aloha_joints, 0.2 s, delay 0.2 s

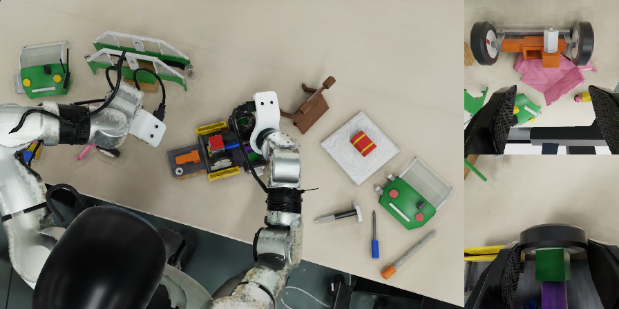R joints -57 -16 13 31 27 57 27, 397 -17 34, 45 63 -63, 57 -75 -34, 52. L joints -114 61 -112 -17 -17 61 -73, 270 207 104, 1 36 -93, -100 1 -1, 59. Camera 55 -128 928, 28 11 -95, 36 -93 0
[-1.991, 1.060, -1.958, -0.298, -0.294, 1.071, -1.278, 0.72, -0.995, -0.287, 0.224, 0.532, 0.472, 0.992, 0.475, 0.63]

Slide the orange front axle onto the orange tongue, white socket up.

[-1.897, 1.036, -1.951, -0.280, -0.289, 1.092, -1.201, 0.39, -0.995, -0.287, 0.224, 0.532, 0.472, 0.992, 0.475, 0.13]
